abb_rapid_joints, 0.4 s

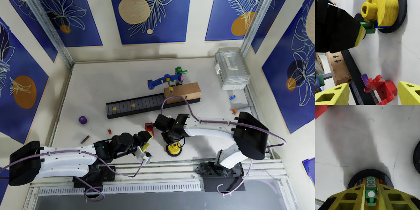R joints 63 83 50 -45 9 38, 151 -74 67, 22 9 -97, 40 -92 0, 12. L joints -70 56 14 9 -9 79, 130 35 102, 44 -72 -53, -37 40 -84, 51. Camera -196 -23 941, 53 1 -85, -3 -100 -3
T_ROB_R: MoveAbsJ [62.9,83.3,49.6,-44.5,9.1,38.3], vmax, fine, tool0;
T_ROB_R: g_MoveTo 12.3;
T_ROB_L: MoveAbsJ [-69.5,56.2,14.3,9.3,-9.4,78.8], vmax, fine, tool0;
T_ROB_L: g_MoveTo 50.5;

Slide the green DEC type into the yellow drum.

T_ROB_R: MoveAbsJ [62.6,84.3,48.0,-41.9,9.0,38.0], vmax, fine, tool0;
T_ROB_R: g_MoveTo 0.0;
